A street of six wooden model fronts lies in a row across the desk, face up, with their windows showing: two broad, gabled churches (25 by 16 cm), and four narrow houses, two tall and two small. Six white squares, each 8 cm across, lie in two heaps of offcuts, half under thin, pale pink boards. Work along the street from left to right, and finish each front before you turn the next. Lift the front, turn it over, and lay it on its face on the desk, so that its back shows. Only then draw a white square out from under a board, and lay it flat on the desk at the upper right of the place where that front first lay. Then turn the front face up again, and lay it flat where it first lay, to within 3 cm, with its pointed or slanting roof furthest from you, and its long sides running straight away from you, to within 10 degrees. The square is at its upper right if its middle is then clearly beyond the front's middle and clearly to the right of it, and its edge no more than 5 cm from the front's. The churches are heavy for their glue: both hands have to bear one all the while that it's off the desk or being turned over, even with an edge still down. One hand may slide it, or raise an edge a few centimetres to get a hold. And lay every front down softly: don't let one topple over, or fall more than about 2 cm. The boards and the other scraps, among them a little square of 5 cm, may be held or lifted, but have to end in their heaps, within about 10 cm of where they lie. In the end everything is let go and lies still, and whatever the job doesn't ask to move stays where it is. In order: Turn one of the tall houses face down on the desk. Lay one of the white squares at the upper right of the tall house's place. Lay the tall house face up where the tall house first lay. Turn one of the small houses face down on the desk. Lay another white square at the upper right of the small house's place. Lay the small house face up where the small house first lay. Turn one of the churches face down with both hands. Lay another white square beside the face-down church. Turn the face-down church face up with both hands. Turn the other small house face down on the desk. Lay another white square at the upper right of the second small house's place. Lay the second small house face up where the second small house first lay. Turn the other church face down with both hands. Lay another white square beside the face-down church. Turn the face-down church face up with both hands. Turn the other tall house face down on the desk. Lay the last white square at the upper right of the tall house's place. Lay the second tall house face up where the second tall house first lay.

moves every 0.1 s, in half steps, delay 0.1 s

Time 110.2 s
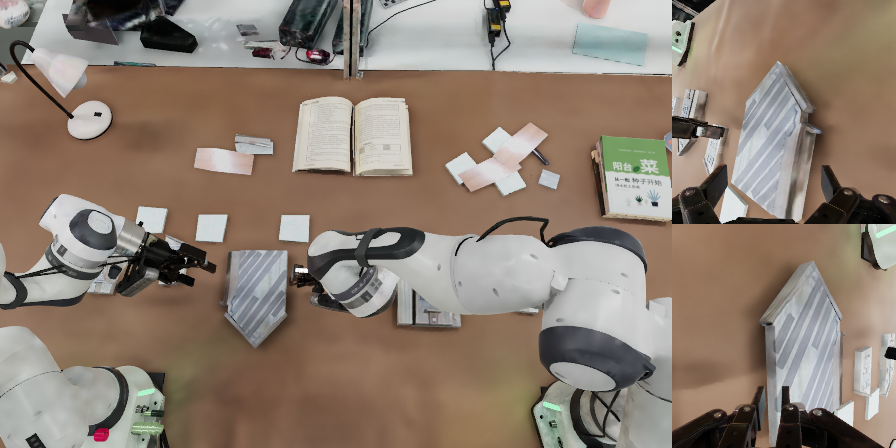C568 R470770319433574500426433500019e580645280 L420759319567571480426565482087e358617262

hold
hold
R498518499 L499514502499500502460
R494536498 L502524501500500500460
R492544499 L504532502500500500460
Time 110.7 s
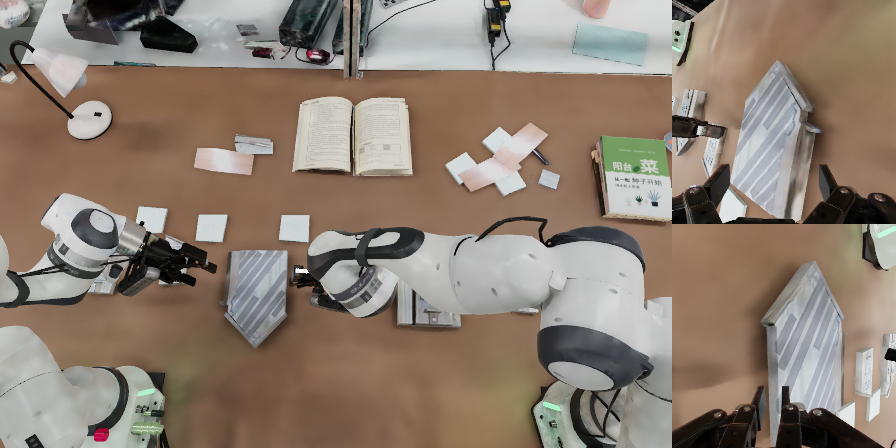C568 R470773319433574500426433500019e580646280 L420760319567571479426564482079e360617264

R492534503 L504530502500500500460
R495520502 L504528502500500500460
R497516501 L502530501500500500460
R497512501 L502530501500500500460
R497510503 L504530502500500500465
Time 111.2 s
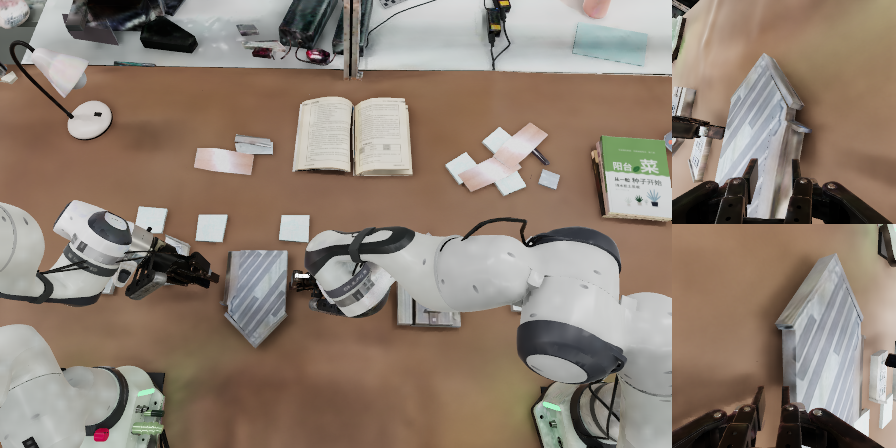C568 R469780319433574500426433500019e576652282 L420769319567572479425564482030e371619272

R497504501 L506536500501500498475
L506542500501500498485
L504530502500500500495
L505520504
L504516502
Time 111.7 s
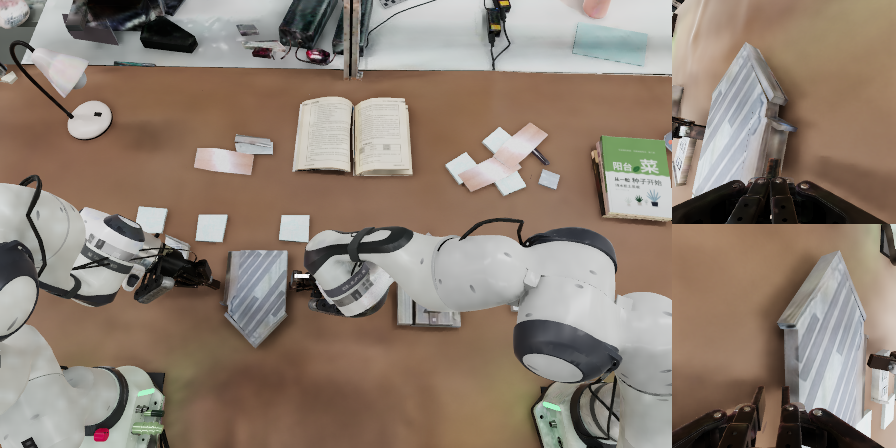C568 R468781319433574500426433500019e575652282 L421777319567572479425564482000e383622281

L503516499
L502514501
L503508503
R498500499 L504508500
R494500500 L509504499
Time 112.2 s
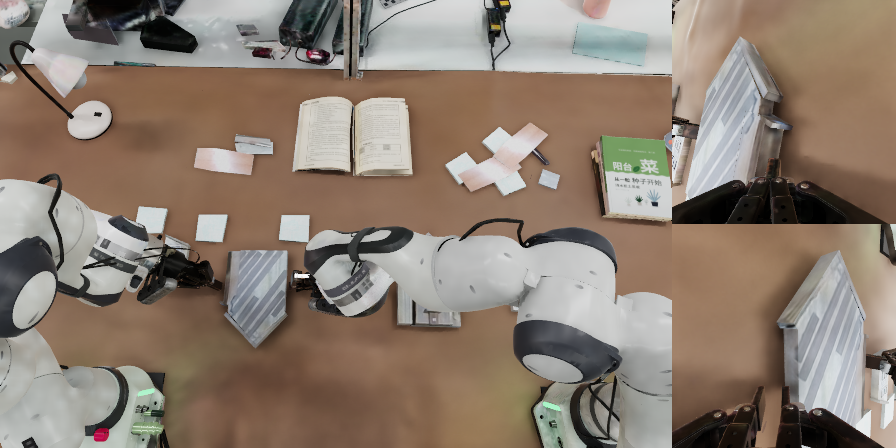C568 R468781319433574500426433500019e575652282 L421780319567571479426564482000e387624284

R491500501 L511498500
R490502503 L509500499
R491504501 L511498500
R489500500 L511498500
R489498500 L511496500
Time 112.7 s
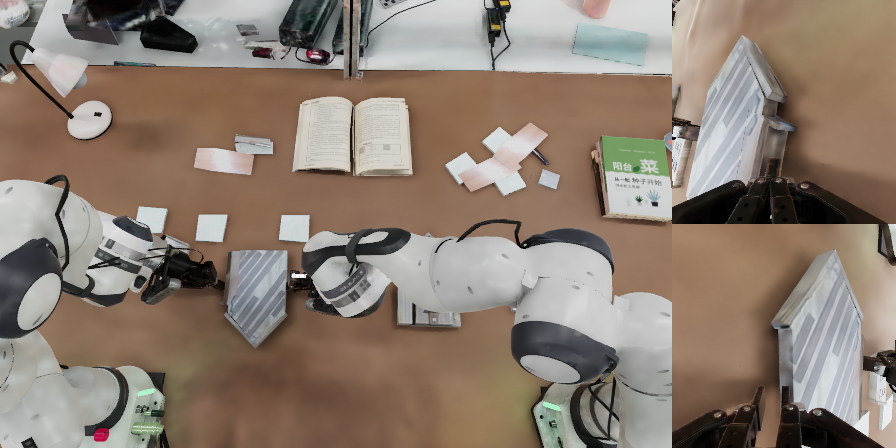C568 R467781319433574500426433500019e575653282 L423780319567571479426564482000e388625284

R485496500 L515494500
R485496500 L515494500
R485496500 L515494500
R485496500 L515494500
R485496500 L515494500
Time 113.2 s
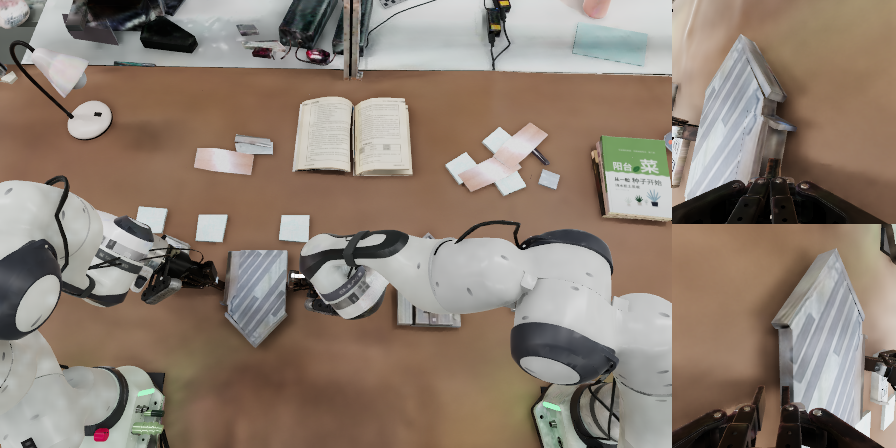C568 R467781319434575500425434500019e575653282 L423781319566572479425564482000e388624283

R485496500 L515494500
R485496500 L515494500
R485496500 L515494500
R485496500 L515494500
R485496500 L515494500
R485496500 L515494500
R485496500 L515494500
R485496500 L515494500
R485496500 L515494500
R485490500 L515486500
R485482500 L515478500
R486464498500500517500 L520458499499496482500
R488448497499500534500 L523446496499492465500
R488428502498498547500 L526430500500490457500
R493420508501498546500 L533422505501490460500
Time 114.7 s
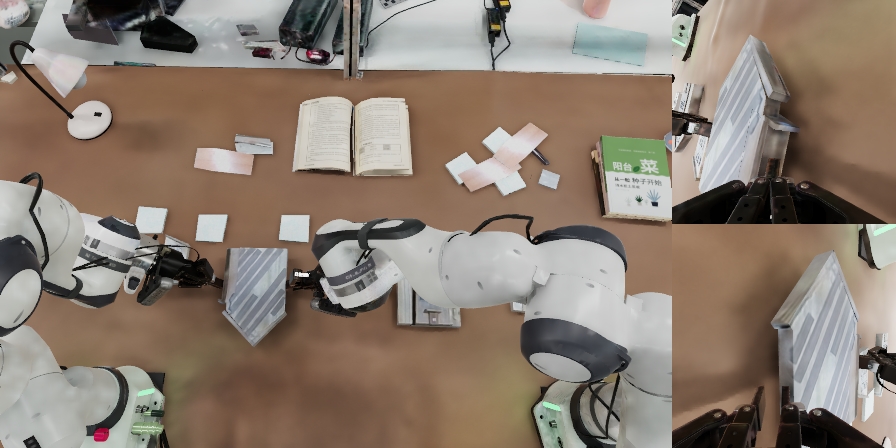C568 R467775319424565500435424501019e579649282 L424773320576562483435573479000e382623282

R501412498501498539500 L539408501499492461500
R498400495499500540500 L538398498499492461500
R496396498498500542500 L537398500499492461500
R498404499501498541500 L537402500499492461500
R493424495501498541500 L534422496499492461500
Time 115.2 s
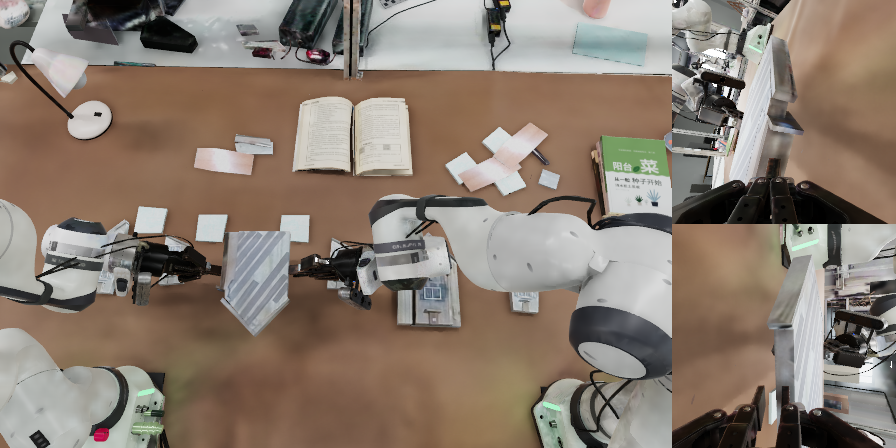C568 R470752322406535501465406500019e590639282 L429751322594533492466590474000e371620278

R490432494499498540500 L531434498501492461500
R485454494499498540500 L528456494501492461500
R483468493499498539500 L524472495501492461500
R481488494521498523500 L519490495520498478500
R481496492540498508500 L519496495540504492500
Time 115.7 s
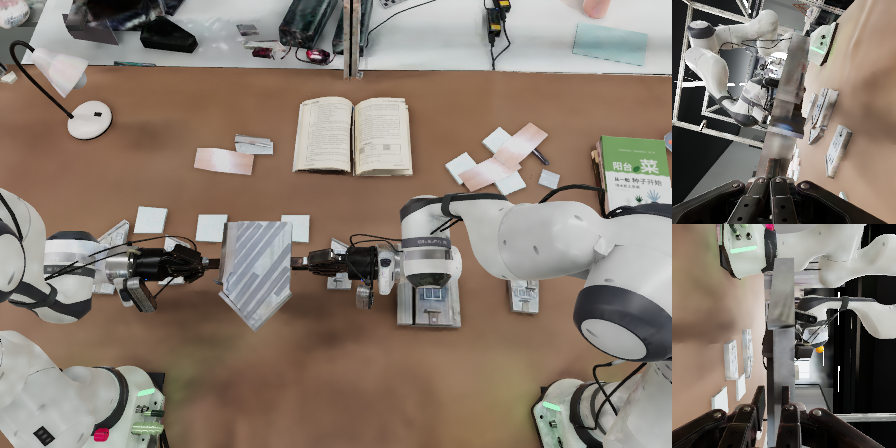C568 R472741322400502501498400497019e594639286 L432739322600502501498597476000e376623286

R481490494563500500500 L516488498565504498500
R480490492584498500500 L515488489585504498500
R482498491589498499500 L517496485589504499500
R481496492588498501500 L518494488588504497500
R481492492588500501500 L519492490590504497500
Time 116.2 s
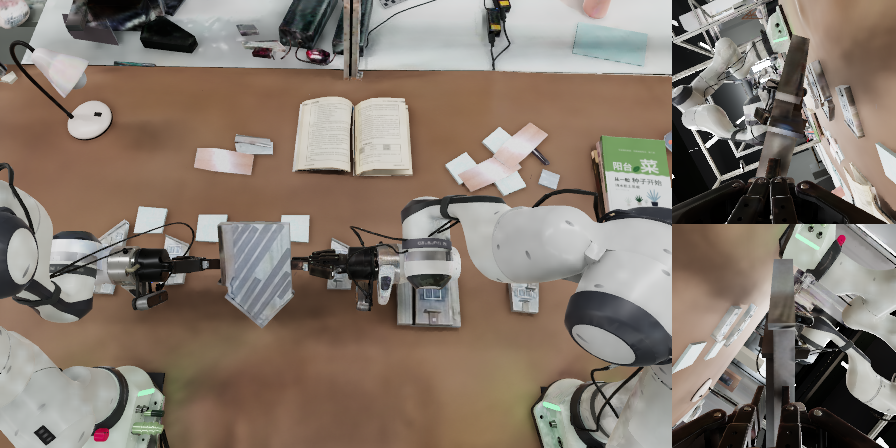C568 R471740323400501500499427432019e591639285 L432740322600502501498589545000e378625289

R481492492588500501500 L517494490590504497500
R482492491588498501500 L518496488588504497500
R481494492588498501500 L518496488588506497500
R481494492588498501500 L518496488590506497500
R481492492588500501500 L517498490589504499500
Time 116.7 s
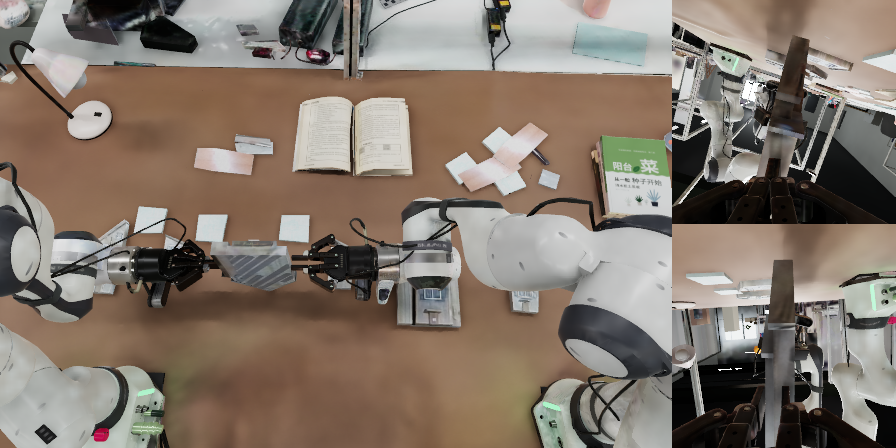C568 R471740323400501500500505400019e589639281 L432739322600501502498523597000e378625290

R481490492588498501500 L518498488589504499500
R482490491588498501500 L518498488589504499500
R482490491588498501500e480502475 L519496490589504499500
R482490491588498501500e480502475 L518496492590504497500
R480492490590498502500 L518498492589504499500
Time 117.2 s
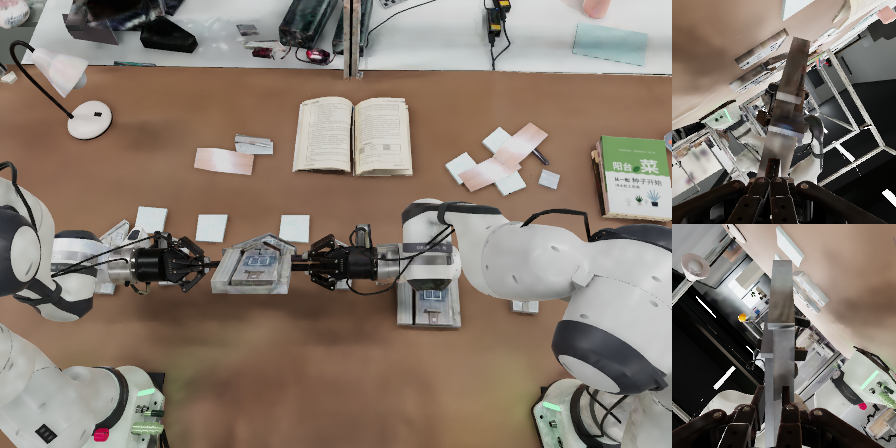C568 R471740323400502500501579439019e586639277 L432740322600501502499440580000e378625290

R481490492589498504500 L516498492589504499500
R481490492568498504500 L517498490567506499500
R482494491549500502500 L516496492548504498500
R476502490525498486500 L516506492525508512500
R472512489502498473500 L515516491505512526500
